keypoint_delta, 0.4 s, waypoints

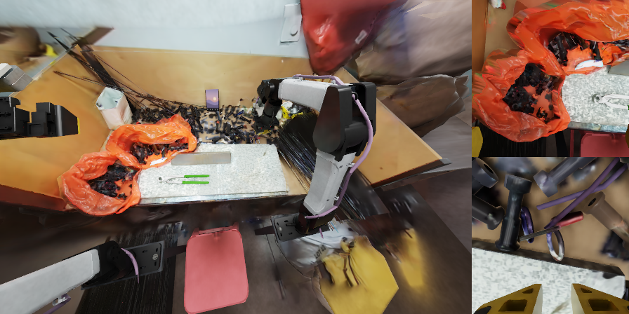R 162 478 445, -2 100 8, 96 0 29, 19. L -391 242 196, -9 89 45, 98 0 19, 94. Camera 550, 7 85 53, 100 -8 0

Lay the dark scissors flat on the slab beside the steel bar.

R507540503504501499495501498 L500500500505500501496500499
